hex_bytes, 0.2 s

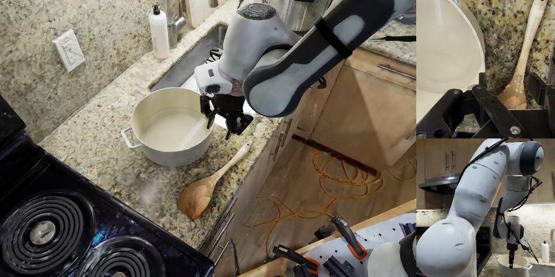R 30 635 501, -16 99 0, 83 14 -54, 50. Camera 939, 0 80 60, 100 0 0

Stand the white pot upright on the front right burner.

7D97C380D7FA8357DE631
